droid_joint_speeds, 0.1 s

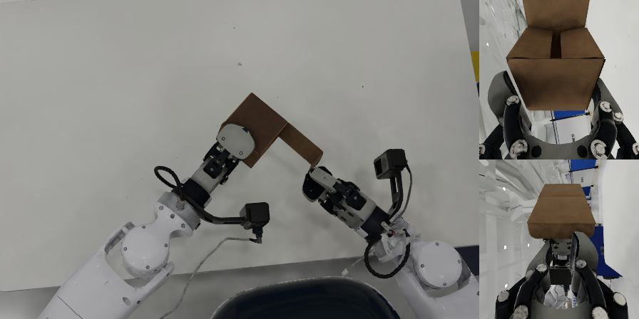R joints -94 -65 78 -99 30 -16 29, 405 -123 188, 74 66 9, -2 16 -99, 23. L joints 45 -54 -25 -94 142 5 -5, 484 -12 203, 66 -74 -13, -3 16 -99, 90. Camera 196 39 1297, 23 -4 -97, -17 -99 0

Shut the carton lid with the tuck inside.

[0.02, -0.05, -0.05, -0.01, -0.07, 0.01, -0.06, 0.80, 0.00, 0.00, 0.00, 0.00, 0.00, 0.00, 0.00, 0.57]
